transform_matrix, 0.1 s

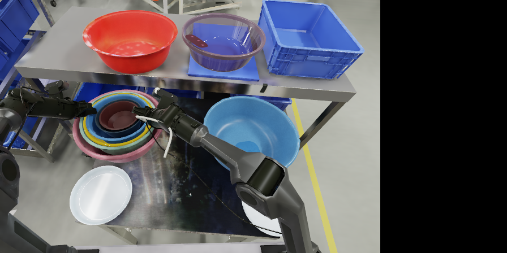R 434 113 144, 58 37 -72, 5 87 49, 39. L 458 349 143, 54 -33 -77, 7 93 -36, 40. Camera -14 8 701, 60 -4 -80, -1 -100 4
right matrix: -0.810 0.050 0.584 0.434 0.323 0.870 0.374 0.113 -0.489 0.491 -0.720 0.144; gripper: 0.039
left matrix: -0.839 0.069 0.540 0.458 -0.138 0.932 -0.334 0.349 -0.527 -0.355 -0.772 0.143; gripper: 0.040

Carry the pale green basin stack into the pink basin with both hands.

right matrix: -0.816 0.040 0.577 0.433 0.309 0.873 0.377 0.115 -0.488 0.486 -0.725 0.141; gripper: 0.054
left matrix: -0.843 0.076 0.533 0.458 -0.127 0.934 -0.334 0.349 -0.523 -0.350 -0.777 0.142; gripper: 0.064
